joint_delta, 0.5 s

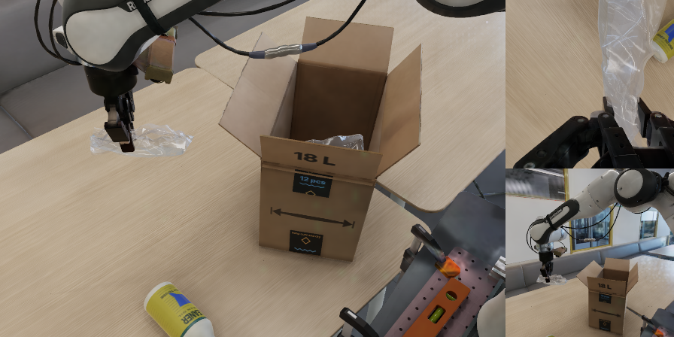R joints 10 33 9 -89 -4 120 -27, 659 207 314, -4 0 -100, -72 69 3, 22. Camera 78 534 877, 47 -53 -71, -75 -67 0

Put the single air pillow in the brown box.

R414250493269573468448478
